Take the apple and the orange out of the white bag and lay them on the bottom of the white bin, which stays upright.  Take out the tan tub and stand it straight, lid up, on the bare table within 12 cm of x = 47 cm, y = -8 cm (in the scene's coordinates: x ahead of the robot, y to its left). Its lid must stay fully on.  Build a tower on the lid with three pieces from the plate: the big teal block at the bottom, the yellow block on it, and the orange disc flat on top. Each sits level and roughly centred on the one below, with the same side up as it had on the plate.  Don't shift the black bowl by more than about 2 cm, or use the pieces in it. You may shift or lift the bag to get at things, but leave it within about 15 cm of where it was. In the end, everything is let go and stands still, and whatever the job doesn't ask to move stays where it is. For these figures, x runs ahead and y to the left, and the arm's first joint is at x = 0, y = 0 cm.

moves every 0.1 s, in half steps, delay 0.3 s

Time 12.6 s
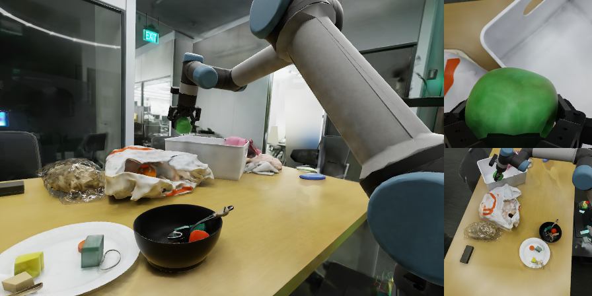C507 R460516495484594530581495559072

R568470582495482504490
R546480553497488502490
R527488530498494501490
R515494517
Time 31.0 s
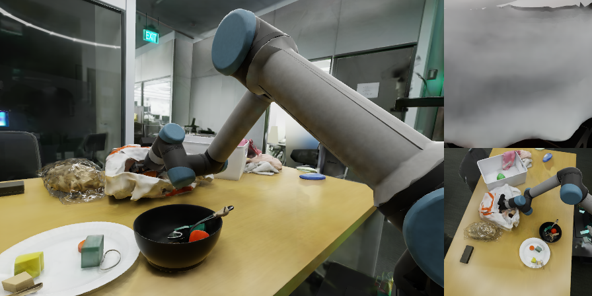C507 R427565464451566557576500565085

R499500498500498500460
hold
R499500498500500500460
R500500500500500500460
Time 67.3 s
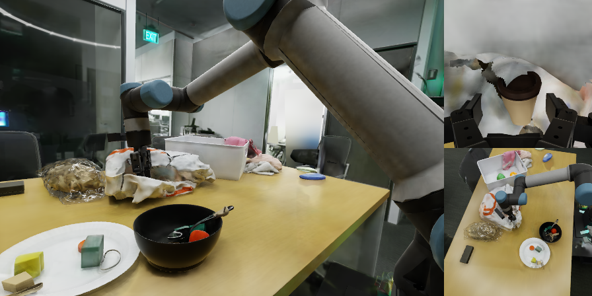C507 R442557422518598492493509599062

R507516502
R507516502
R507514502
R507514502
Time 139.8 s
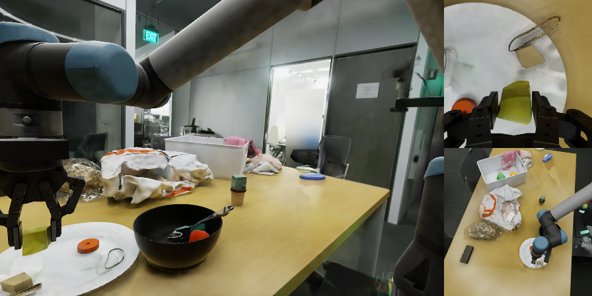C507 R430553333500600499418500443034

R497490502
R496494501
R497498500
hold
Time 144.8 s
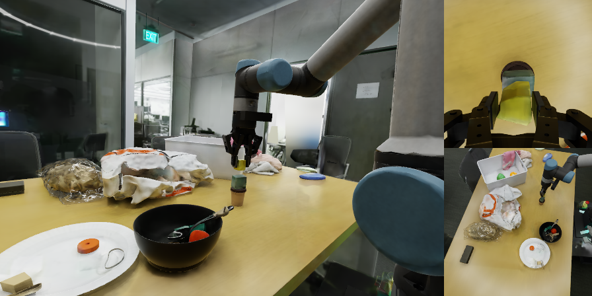C507 R518537420499600500409500459034

R502510499
R500510500
R499510498
R499512498
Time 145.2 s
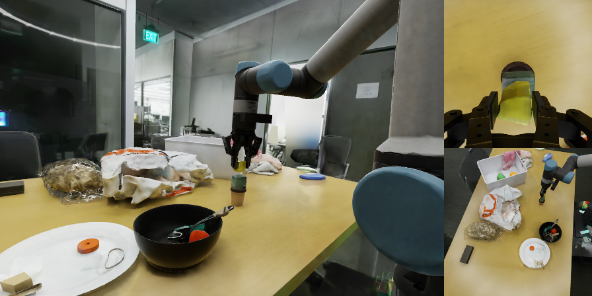C507 R518538420500600500409500458034

R499512498
R500510497
R502508499
R502508499
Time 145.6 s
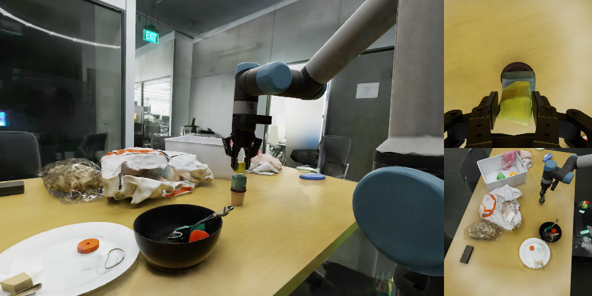C507 R518539420500600500409500458034

R502506499
R500504500
hold
hold
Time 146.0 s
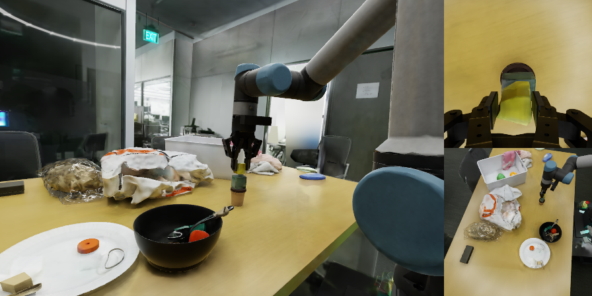C507 R518540420500600500409500458034

hold
hold
hold
hold
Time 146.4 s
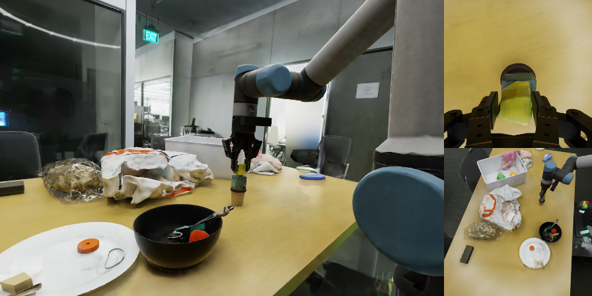C507 R518541420500600500409500458034

R500498500500500500520
R500500500500500500520
R500498500500500500520
R500498500501500502520
R500498500501500502514
hold
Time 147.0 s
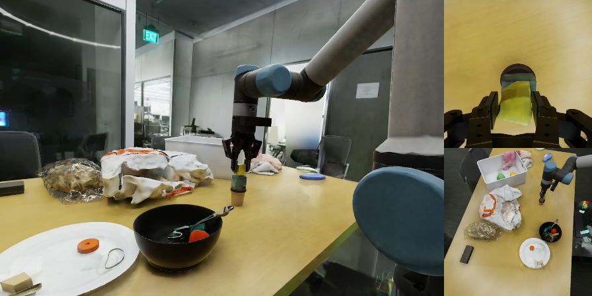C507 R518541420500600500409500458037

hold
hold
hold
hold
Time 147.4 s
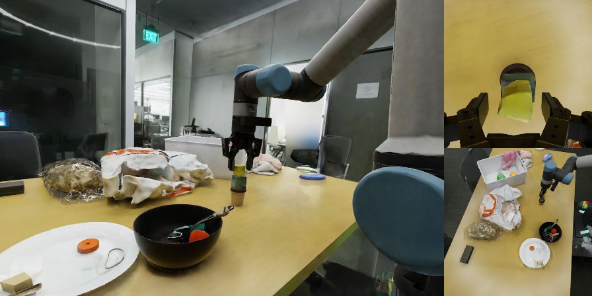C507 R518541420500600500409500458054

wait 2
R500490500
R500478500
R500466500
R500456503
R500456503
R498452504
R498452504
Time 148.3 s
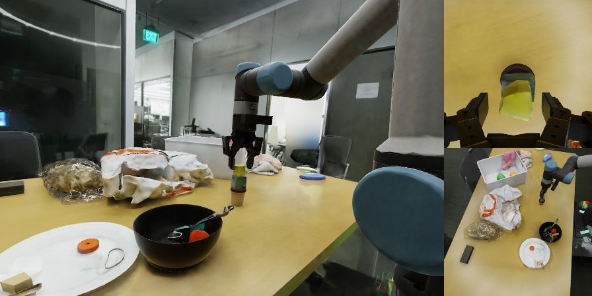C507 R518539419500600500409500458054

R498450504
R498448504
R498452501
R498462501
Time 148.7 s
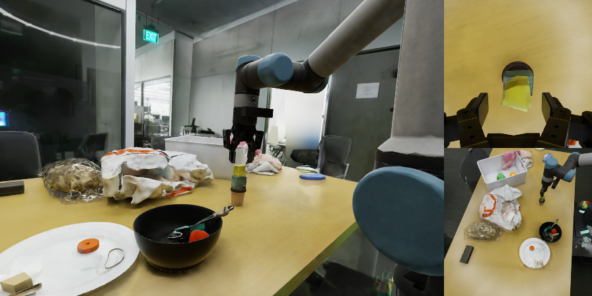C507 R518533420500600500409500458054

R498474501
R498484504
R498490504
R498492504
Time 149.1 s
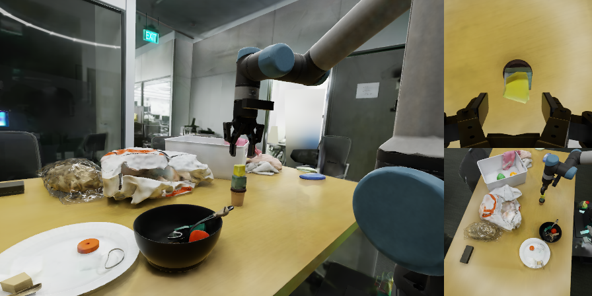C507 R518528419500600500409500458054

R498494504
R498496501
hold
hold
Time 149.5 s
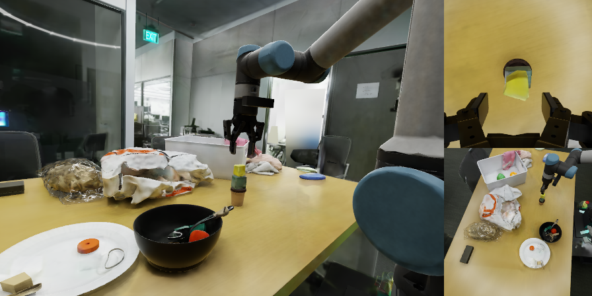C507 R518527420500600500409500458054

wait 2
R493504498
R477506492499502498500
R452510486499506498500
R419514475499512498500
R387522461500518500500
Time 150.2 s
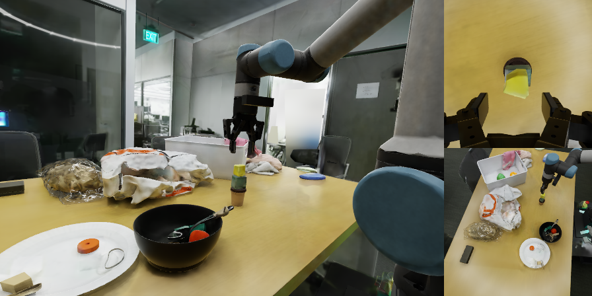C507 R518527420500600500409500458054

R357528444500522500500
R330536424500526500500
R307542403500530500500
R292550380500532500500
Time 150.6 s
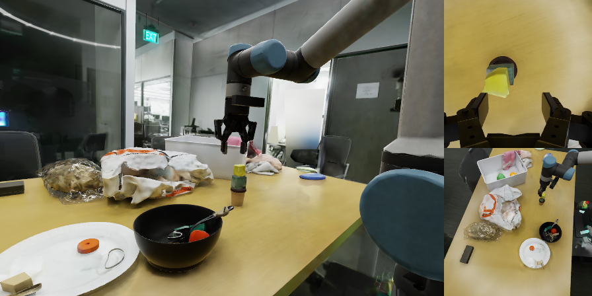C507 R510528417500600500408500462054

R285556355500534500500
R334546382500526500500
R335550363499526498500
R339554348499526498500
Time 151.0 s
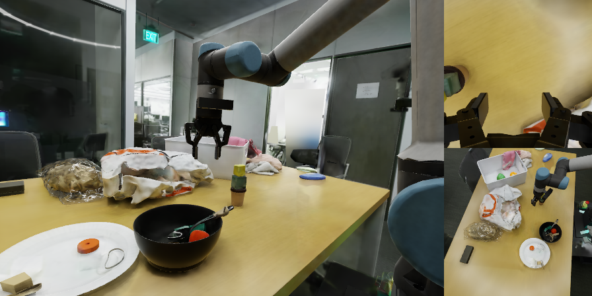C507 R488532407500600500404500473054

R332560326499530498500
R334564307500530500500
R375552346500524500500
R388552344500522500500
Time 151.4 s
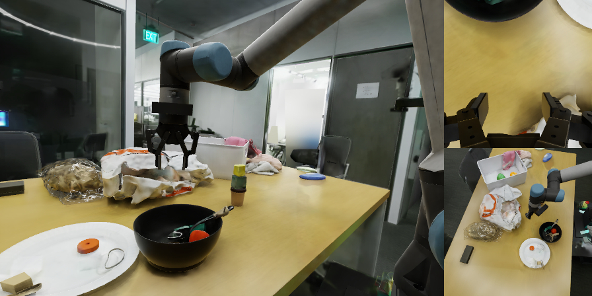C507 R467537391500600500401500484054

R403550351500520500500
R412550354500520500500
R425546367500518500500
R445536394499514498500
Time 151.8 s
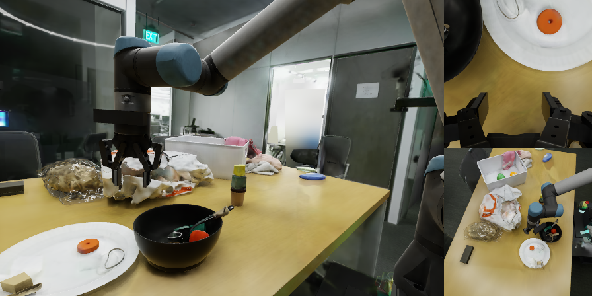C507 R448544368500600500400500497054

R465526429499508498500
R479518458
R491512477
R496510488
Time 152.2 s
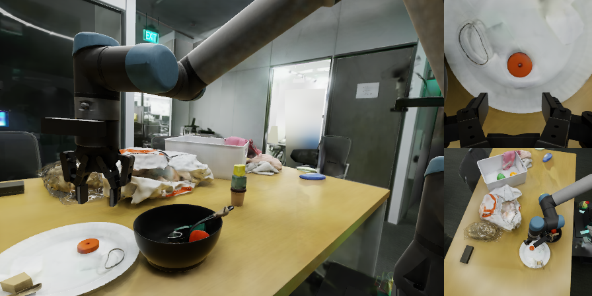C507 R440548355500600500400500503054

R498508494
R499508496
R499508496
R500506497
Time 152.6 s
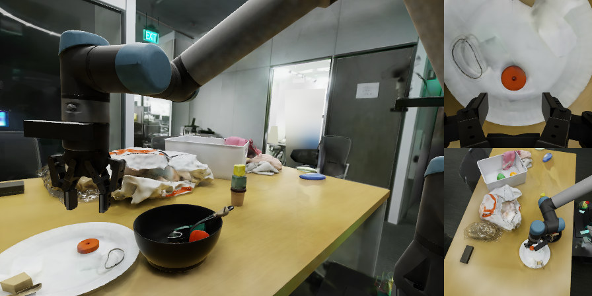C507 R438549351500600500400500504054

hold
hold
hold
hold
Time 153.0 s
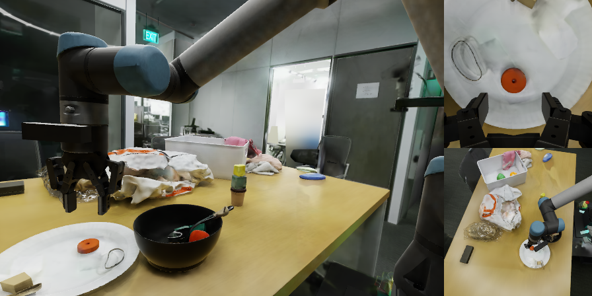C507 R438550351500600500400500504054

hold
R500510500
R502522499
R503534498
R505540496
R505542496
R505542496
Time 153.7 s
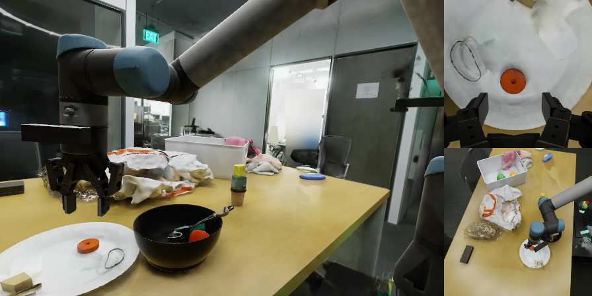C507 R438551351500600500400500504054

R505532496
R506530498
R506528498
R504528499
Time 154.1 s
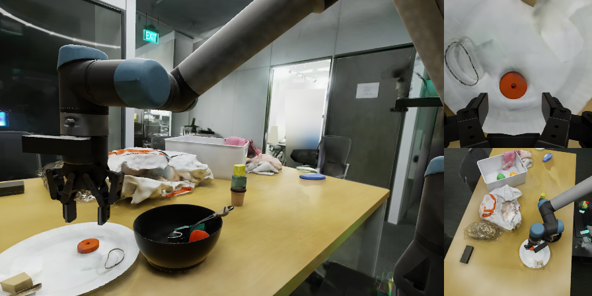C507 R438555351500600500400500504054

R503528498
R503526498
R503524498
R504524499
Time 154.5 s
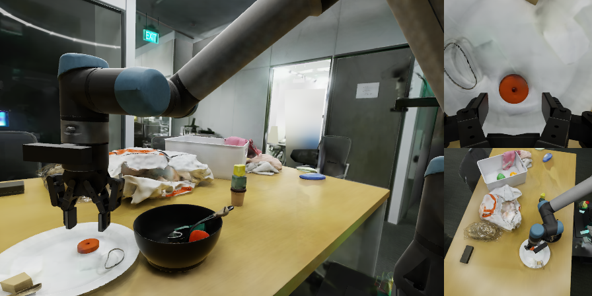C507 R439558350500600500400500504054

R504522499
R504520499
R504518499
R503516500
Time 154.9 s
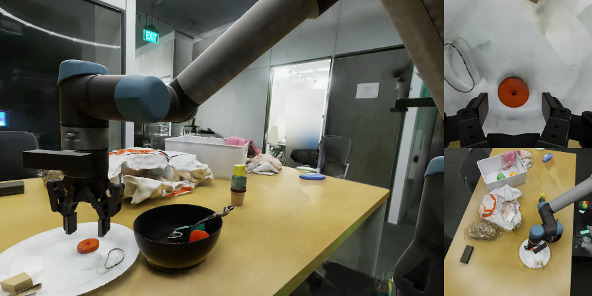C507 R439561350500600500400500504054

R503516500
R503514500
R504514499
R504512499
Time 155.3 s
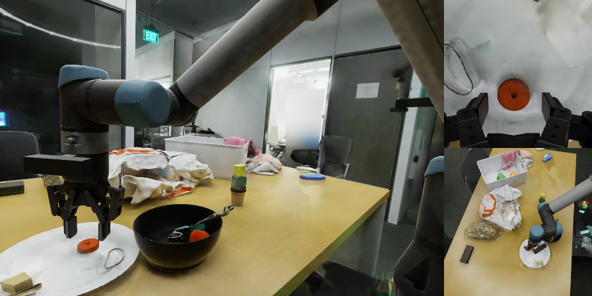C507 R439563350500600500400500504054

R504512499
R504512499
R503510500
R503510500
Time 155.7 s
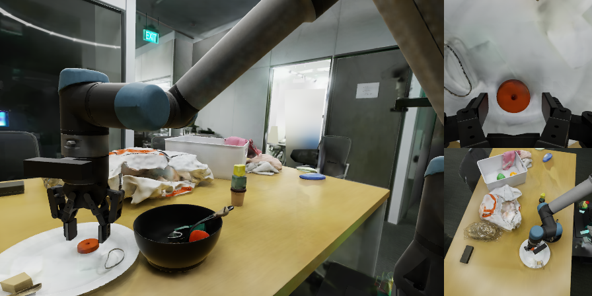C507 R439564350500600500400500504054

R503510500
R503512500
R504512499
R504510499
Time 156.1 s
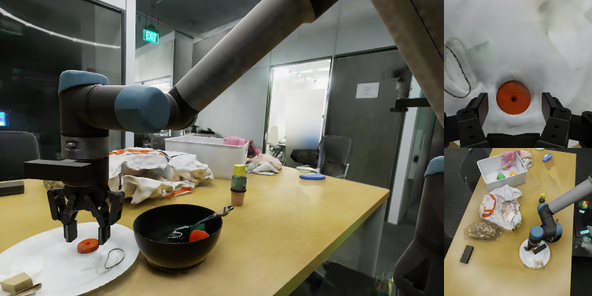C507 R439565350500600500400500504054

R504510499
R504508499
R504506499
R503506500
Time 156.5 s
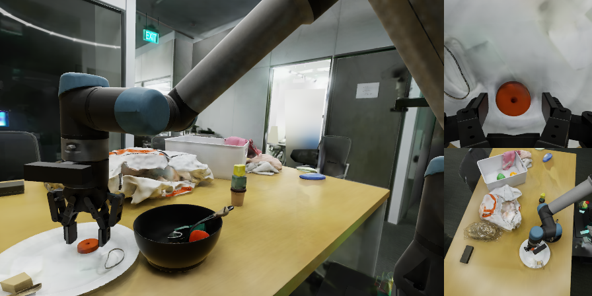C507 R439566350500600500400500504054

R503504500
R502504499
hold
hold
hold
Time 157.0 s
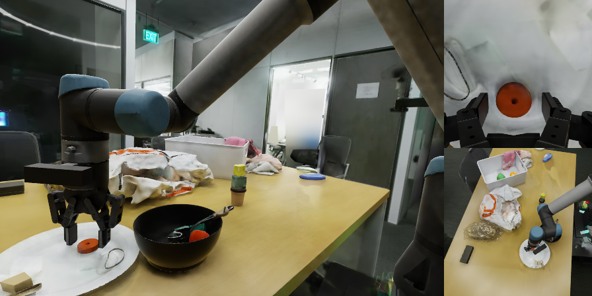C507 R439566350500600500400500504054

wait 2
R500498500500500500460
R500498500500500500460
R500498500500500500460
R500500500500500500460
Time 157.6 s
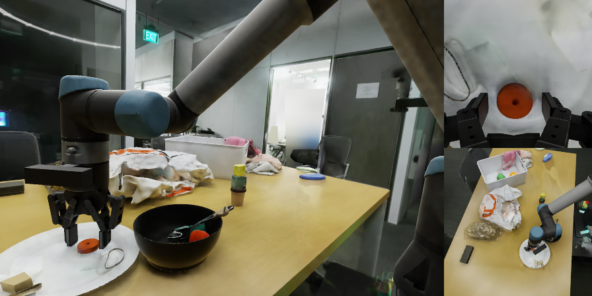C507 R439567350500600500400500504054

R500500500500500500462
R500500500500500500466
R500500500500500500466
R500500500500500500466
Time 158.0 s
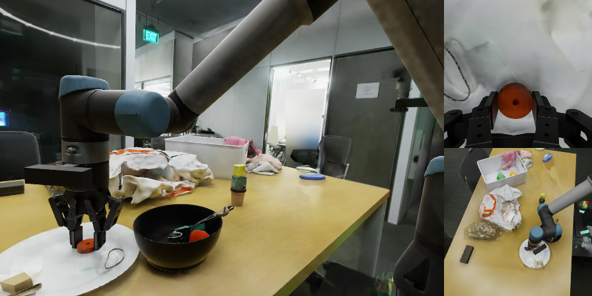C507 R439567350500600500400500504034

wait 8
R506458508
R520384520
R529346526
R525360524
R519396519
R509436513
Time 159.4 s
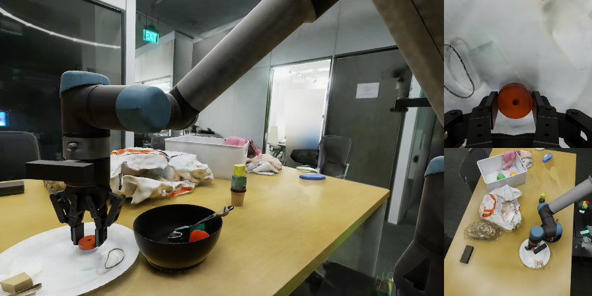C507 R440560351501600499400501504034

R504462509
R500480507
R496492505
R494502502
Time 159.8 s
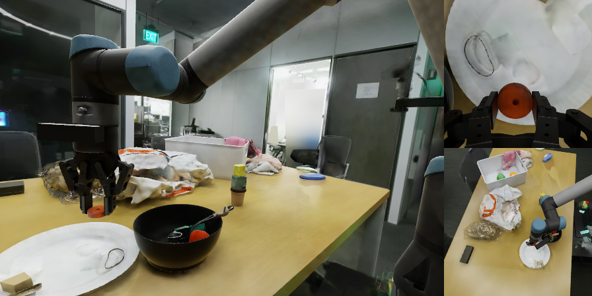C507 R443549353501600499400501504034

R496508501
R496510498
R499512498
R499512498
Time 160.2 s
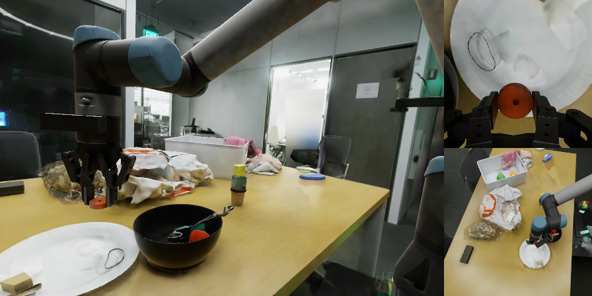C507 R443546354500600500400500504034

R500510497
R500508497
R502504496
R502502496
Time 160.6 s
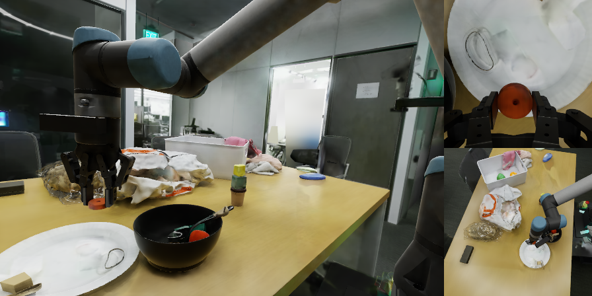C507 R443546354500600500400500504034

hold
hold
hold
hold
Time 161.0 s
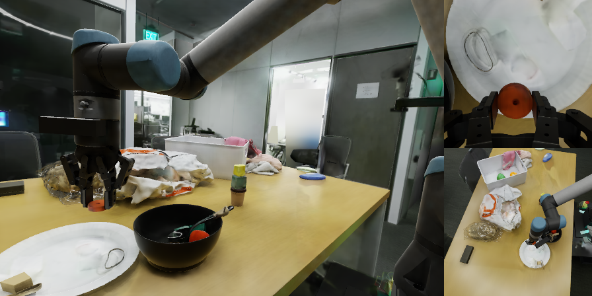C507 R443547354500600500400500504034

R509494516500504500490
R532480561500512500490
R571462624501526502490
R621440692501542502490
R610446670501538502490
R653434705501548502490
R621448654500536500490
R668438682500546500490
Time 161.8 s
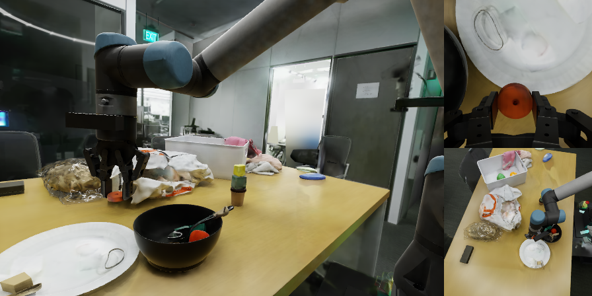C507 R450544365500600500401500513034

R714430697500556500490
R682442659501548502490
R717440661501554502490
R663456614501540502490
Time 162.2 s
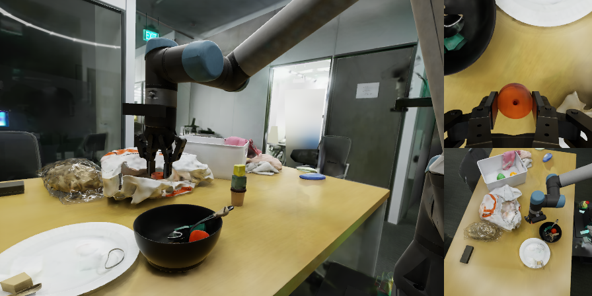C507 R466538387500600499405501531034

R688454610500546500490
R699456599500548500490
R697460586500548500490
R666466567502540499490
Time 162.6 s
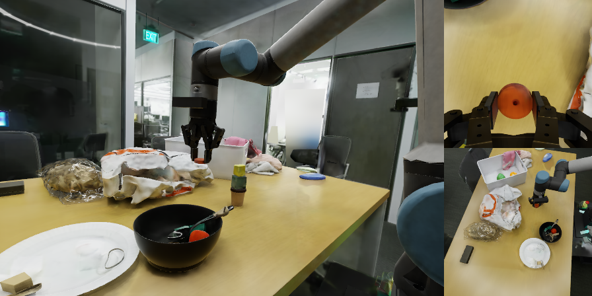C507 R492531407500600499414500551034

R616476544503528500490
R571484525503516500490
R538490514501508502490
R520494507
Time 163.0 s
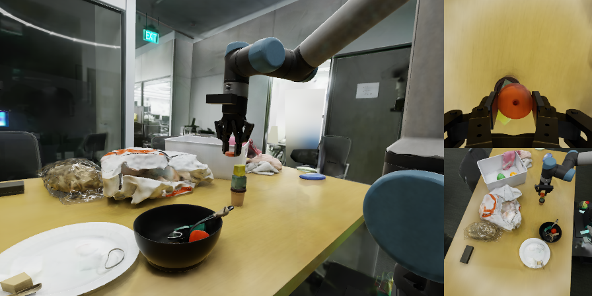C507 R512527416500600499424501565034

R511496505
R507496502
R504496502
R501498502
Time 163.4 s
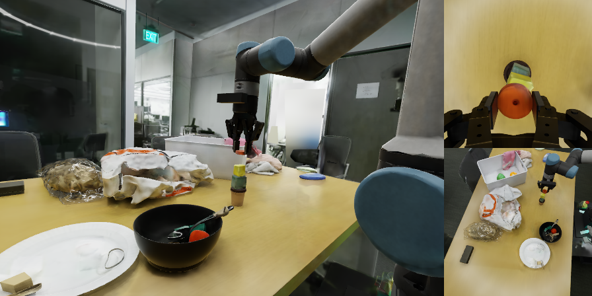C507 R518526418500600500427500569034

hold
hold
hold
R498506501
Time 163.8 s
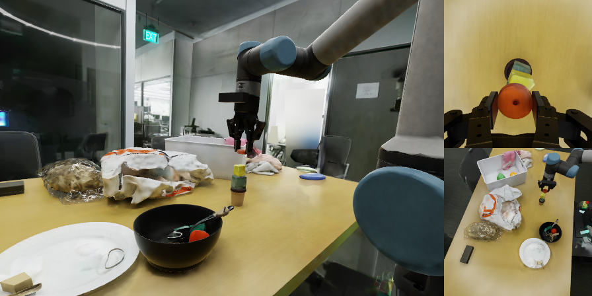C507 R519525418500600500428500569034

R498514501
R498518501
R500524500
R500524500
R500524500
R500522500
R500522500
R500520500
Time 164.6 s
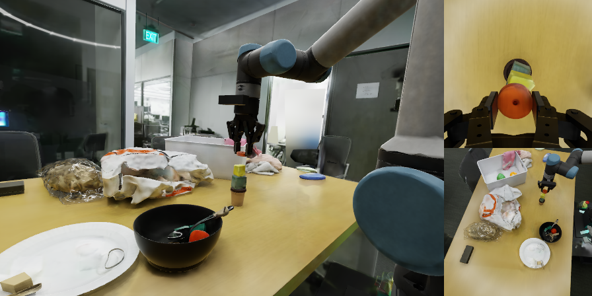C507 R519527418499600500428500569034

R500518503
R500516503
R500516503
R500514500
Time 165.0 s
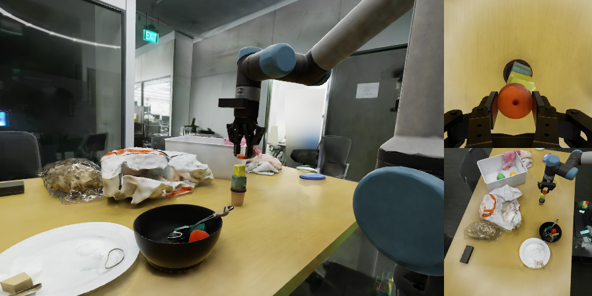C507 R519529418499600500427500569034

R500514500
R500514500
R500514500
R500514500
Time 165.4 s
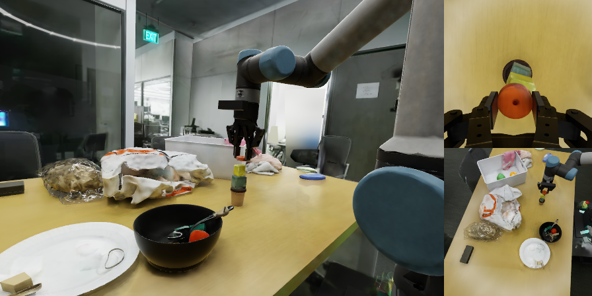C507 R519531419499600500427500569034

R500512500
R500512500
R500512500
R500512500
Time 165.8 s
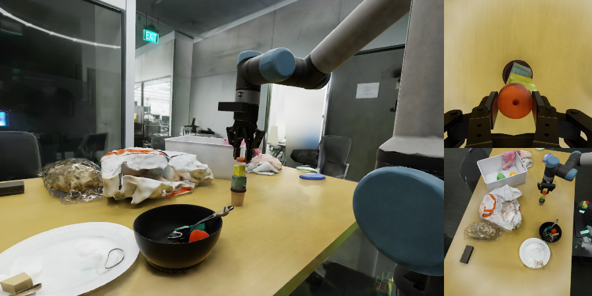C507 R519532418499600500427500569034

R500512500
R500510500
R500510500
R500508500
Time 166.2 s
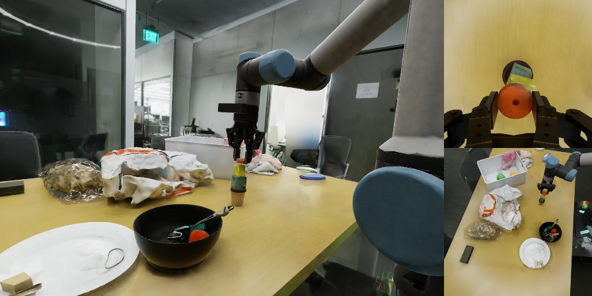C507 R519533418499600500427500569034

R500506500
R501506502
R501506502
R501504502
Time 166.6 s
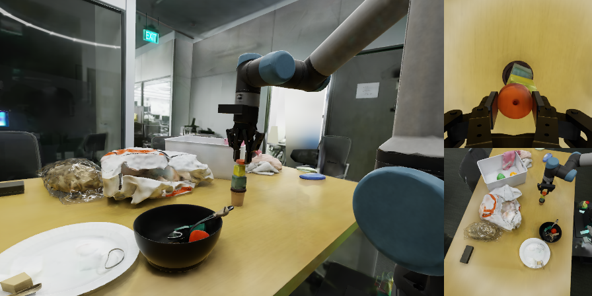C507 R519533418499600500427500569034

R500504500
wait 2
R500500500500500500526
R500498500500500500526
R500498500502500499526
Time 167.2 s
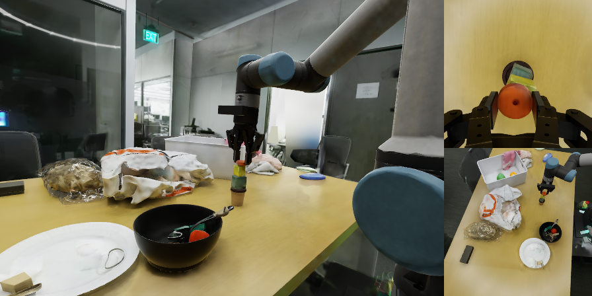C507 R519534419500600500427500569034

R500498500502500499526
R500498500500500500519
hold
hold
